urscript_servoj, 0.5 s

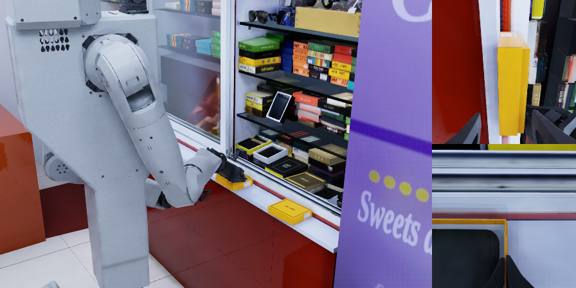R joints -21 3 57 66 -44 -18 -47, 590 203 39, 77 10 -62, 13 -99 0, 2. L joints -23 5 -3 -84 100 -9 28, 463 267 10, 99 14 -1, 1 0 100, 43. Torso joints -205. Base. Camera -339 -1432 883, 41 84 -34, 90 -44 0
servoj([-0.3640, 0.0503, 0.9920, 1.1543, -0.7623, -0.3120, -0.8270]) # right
rq_move(251) # right
servoj([-0.3955, 0.0950, -0.0440, -1.4739, 1.7373, -0.1499, 0.4969]) # left
rq_move(134) # left
set_torso([-0.205])
set_base([0.000, 0.000, 0.0000])

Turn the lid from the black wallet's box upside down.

servoj([-0.3560, 0.0590, 0.9792, 1.1530, -0.7503, -0.3169, -0.8246]) # right
rq_move(255) # right
rq_move(131) # left
set_base([0.000, 0.000, -0.0004])
